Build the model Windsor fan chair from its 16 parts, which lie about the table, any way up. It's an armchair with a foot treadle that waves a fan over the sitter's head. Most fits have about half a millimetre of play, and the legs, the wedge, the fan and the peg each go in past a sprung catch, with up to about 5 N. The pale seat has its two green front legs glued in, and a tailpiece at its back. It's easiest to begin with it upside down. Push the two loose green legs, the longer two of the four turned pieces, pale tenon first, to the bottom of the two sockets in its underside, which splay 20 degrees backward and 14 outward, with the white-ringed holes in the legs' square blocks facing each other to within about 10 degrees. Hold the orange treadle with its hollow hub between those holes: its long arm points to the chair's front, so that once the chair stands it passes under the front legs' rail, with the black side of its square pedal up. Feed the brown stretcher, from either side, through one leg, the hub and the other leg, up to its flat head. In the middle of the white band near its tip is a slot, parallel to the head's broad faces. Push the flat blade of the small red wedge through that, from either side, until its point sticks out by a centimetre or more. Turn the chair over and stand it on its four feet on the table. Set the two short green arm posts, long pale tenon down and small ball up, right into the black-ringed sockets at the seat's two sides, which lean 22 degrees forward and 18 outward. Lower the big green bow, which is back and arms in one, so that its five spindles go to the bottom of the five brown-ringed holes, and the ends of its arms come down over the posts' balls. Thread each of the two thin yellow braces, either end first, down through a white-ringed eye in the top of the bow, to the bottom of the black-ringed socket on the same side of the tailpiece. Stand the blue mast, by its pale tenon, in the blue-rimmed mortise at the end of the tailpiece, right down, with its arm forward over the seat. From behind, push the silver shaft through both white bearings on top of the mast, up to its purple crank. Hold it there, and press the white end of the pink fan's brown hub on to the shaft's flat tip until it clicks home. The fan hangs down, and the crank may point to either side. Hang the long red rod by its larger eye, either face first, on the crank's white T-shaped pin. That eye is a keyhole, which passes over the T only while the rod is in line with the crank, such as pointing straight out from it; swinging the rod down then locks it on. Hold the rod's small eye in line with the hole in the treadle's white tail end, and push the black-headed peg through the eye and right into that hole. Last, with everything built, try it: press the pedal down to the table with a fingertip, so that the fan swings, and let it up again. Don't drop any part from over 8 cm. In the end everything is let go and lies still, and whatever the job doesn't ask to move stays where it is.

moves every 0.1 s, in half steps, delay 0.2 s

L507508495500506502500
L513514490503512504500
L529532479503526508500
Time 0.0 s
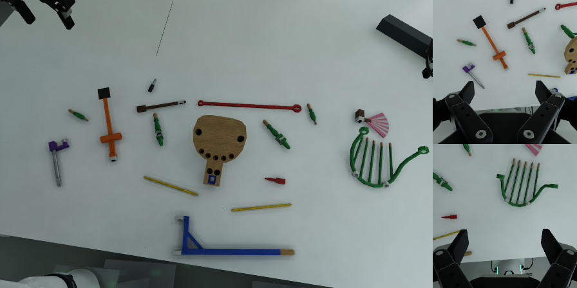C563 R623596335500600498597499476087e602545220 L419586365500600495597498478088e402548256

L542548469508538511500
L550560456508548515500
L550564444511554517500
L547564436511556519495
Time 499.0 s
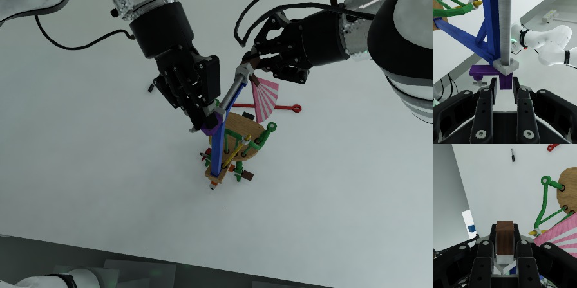C563 R520583339432564535556576468020e598543201 L500581302538572442566435463027e408546246

R501500504 L484474515
R499500504 L484476515
R499500504 L486478516
R499500504 L490482514
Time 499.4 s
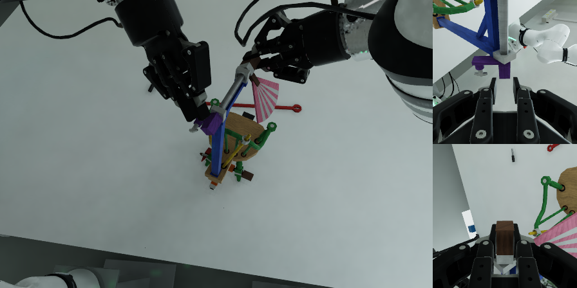C563 R520583339432564536556576468020e598543201 L497577303538572442565434462027e407546247

R499500504 L490484514
L492484513
L490484514
L490484514
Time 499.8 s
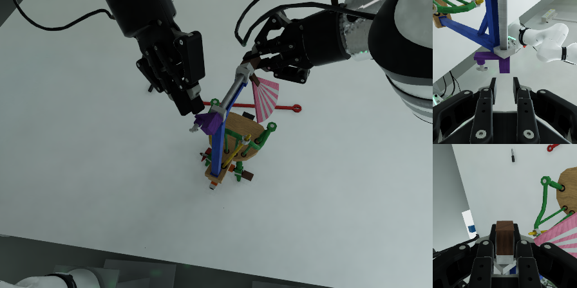C563 R520583339432564536556576468020e598543201 L495575304538572442565434462027e407546247

R498500502500500500514 L494488511
R498500502500500500512 L498492511
R500500502500500500512 L499496508
R500498500500500500506 L501496506
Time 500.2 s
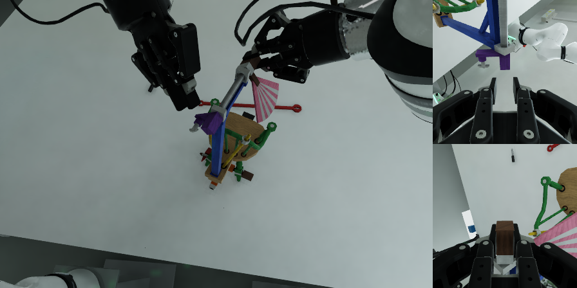C563 R520584339432564535556576468023e598543202 L493573305538572442565434462027e407547248

R498496500 L501498506
R498496498 L501496506
R498496498 L501498506
L501498504
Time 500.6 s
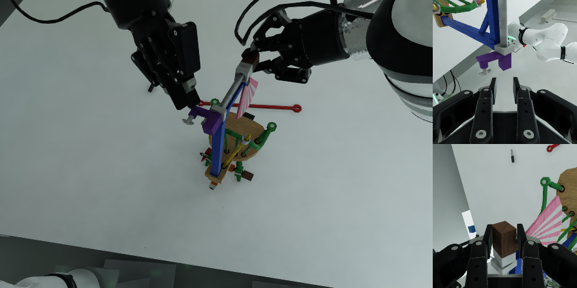C563 R520584340432564536556576467032e598543202 L493573306538572442566435462027e407547249

hold
hold
hold
hold
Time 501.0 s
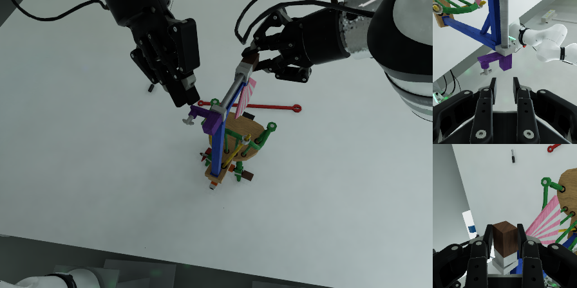C563 R520583340432564536556577468032e598543202 L493572307538572442566435463027e408547249

hold
hold
hold
hold
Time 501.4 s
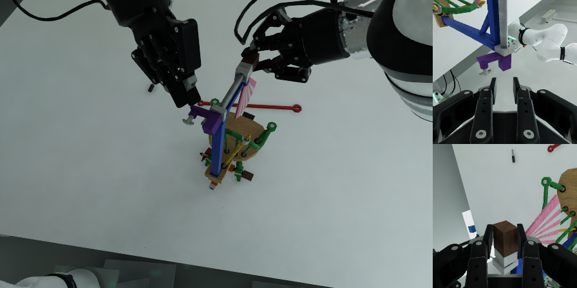C563 R520583340432564536556577468032e598543202 L494572306538572442566435463027e408547250

R504498497 L492494503
R507494495 L487486506
R519484491 L468476515502498502500
R530474485 L451470522502496502500
R544470481502498498500 L430484529507490503500
R553470475501496496500 L416500532509486505500
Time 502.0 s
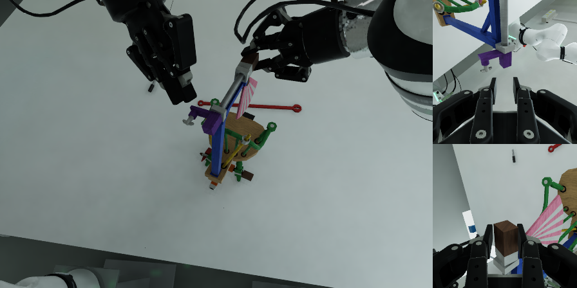C563 R520583340432564536556577468032e598543202 L492571307538572442566435463027e408547250

R554472471503496495500 L415512526511484504500
R555488475507490491505 L411520516512484502506
R556504481510484486505 L408530508514486502505
R558518485511480482500 L404540505514484502505
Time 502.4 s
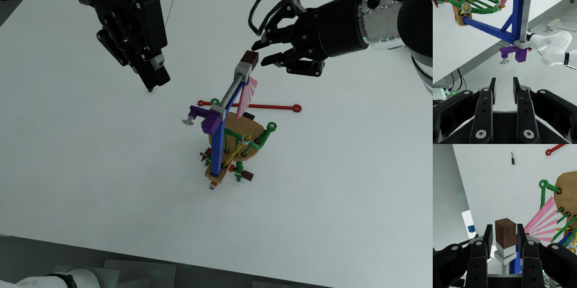C563 R525579339433565536557576469032e599543200 L481569314539575447572439466028e406547249

R547516489508484487500 L429534499512488500500
R543524493510484484500 L429538499514488500500
R542530499511480482500 L425542502516488501500
R545540505515476477500 L414546508516486501500
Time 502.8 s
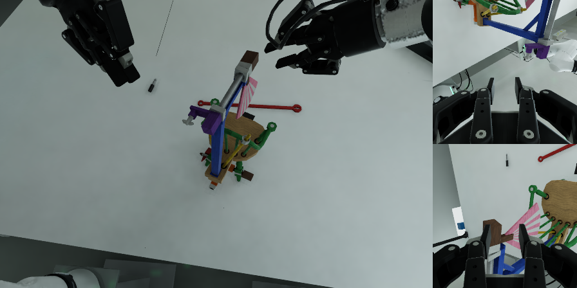C563 R531581339435568534564573477037e600543200 L469572317540579454576443469033e403545243

R537536504509480482500 L431538501514490500500
R538542510509480482506 L427538501514490500500
R539546514509478482506 L426540504516490501500
R541550518511474480505 L416544507517488503500
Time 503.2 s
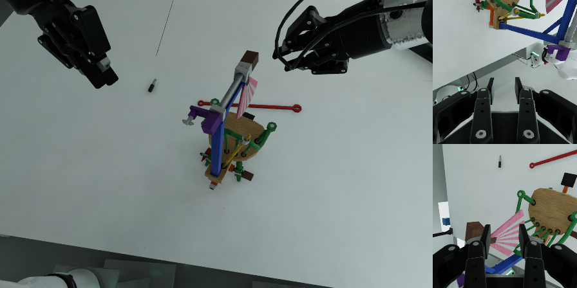C563 R536584340439572533572568487037e600543201 L458577319540583461581448472033e401545237

R535538515508478485500 L434536502514492500500
R535540517507478483500 L429536501514492502506
R535540519509476482500 L424540504515492504506
R538544522511472480500 L414544508517492505505
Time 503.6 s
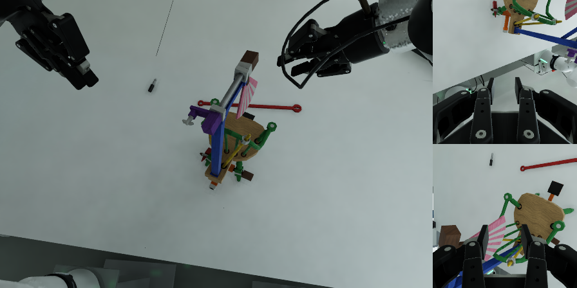C563 R540591342442575531579562498043e600543204 L448581322539586467584453475033e399545233

R531534519508478485500 L433536500514494502500
R532536521507478483505 L431538501514494502500
R532540523507476483505 L425540502515494504500
R534546525509472480505 L414544506517492505500
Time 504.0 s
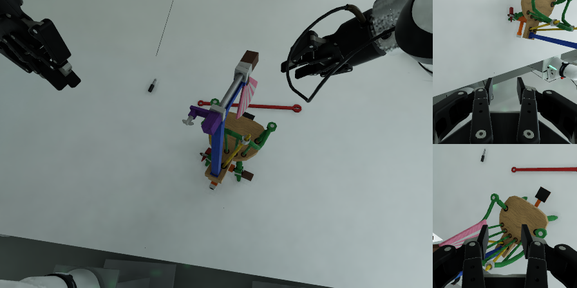C563 R544597345446579529584554509043e599543207 L437585325536589473588458477039e399545230

R529536520506476485500 L433538500513496504500
R530540524506476485500 L431538501513496504500
R532542525505474483500 L427540501513496506500
R535548527507470481500 L416544507515496508500
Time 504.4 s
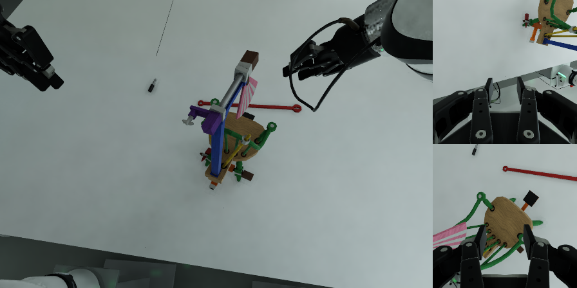C563 R547602347449582527586547519048e599543211 L428588328533592479590462480039e398545227

R530538522504476485500 L435536500513498504500
R528542524504476485500 L431536501513498504500
R530544526503474483500 L427538501513498506500
R533550527505470481500 L416544505515496508500
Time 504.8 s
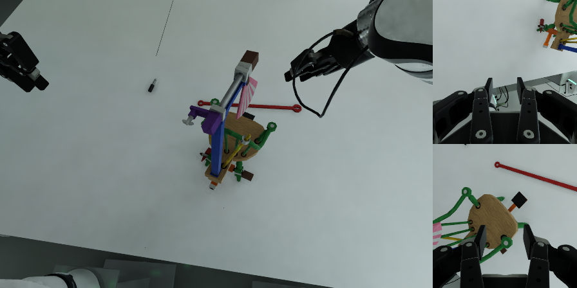C563 R551609351454585524587538532048e598544216 L416593331529594484593469483039e398545226

R528540522504476485500 L435536500513498506500
R526542524504476487505 L433538498511500506500
R528546526504474485505 L429540501511500508500
R531552531505470483505 L418544505512500510500
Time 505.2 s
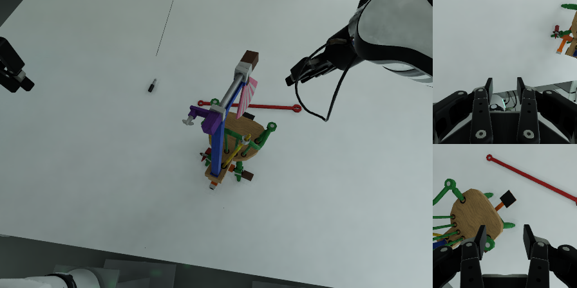C563 R554616354458588522585530543048e597545221 L405597334524596488596474485039e397545225

R526540526504476485500 L437536500511500506500
R525544528502474486500 L436538502509500507500
R525546530504472485500 L430540505509502509500
R530554534503470483500 L418544509510502511500
